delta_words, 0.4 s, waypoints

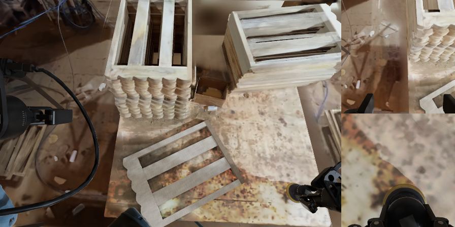R 482 781 34, -13 97 18, 81 0 59, 47. L -281 409 189, 1 88 47, 100 1 -5, 87. Camera 835, -1 91 41, 100 1 0

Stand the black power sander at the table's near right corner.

R right 2 up 6 near 8 tipaway 0 close 40
